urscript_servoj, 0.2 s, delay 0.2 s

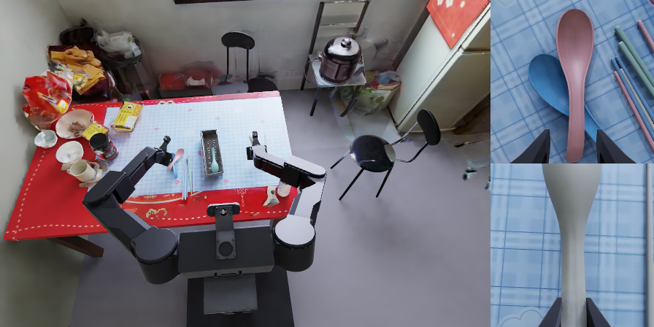R joints -58 25 82 -76 -77 -49 42, 578 -152 49, 51 1 -86, 3 -100 1, 15. L joints 63 -46 -82 69 76 -4 -48, 564 301 76, 37 -20 -91, -47 -88 0, 31. Camera -181 -47 1259, 50 -3 -87, -8 -100 -1
servoj([-1.0187, 0.4324, 1.4250, -1.3280, -1.3356, -0.8478, 0.7306]) # right
rq_move(216) # right
servoj([1.1015, -0.8089, -1.4295, 1.2061, 1.3225, -0.0668, -0.8393]) # left
rq_move(175) # left

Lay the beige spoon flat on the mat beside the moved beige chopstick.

servoj([-0.9862, 0.4103, 1.4065, -1.2614, -1.3491, -0.8299, 0.6951]) # right
rq_move(227) # right
servoj([1.1004, -0.8089, -1.4292, 1.2061, 1.3223, -0.0668, -0.8392]) # left
rq_move(173) # left
